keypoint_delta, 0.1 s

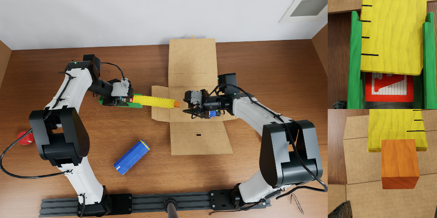R 86 698 291, -85 52 13, 13 -4 99, 45. L -162 706 325, 58 81 1, -8 6 -100, 47. Camera 797, -1 93 37, 100 1 0

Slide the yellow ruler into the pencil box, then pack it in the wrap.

R500513502493486488488484498 L501503499496502508493506488
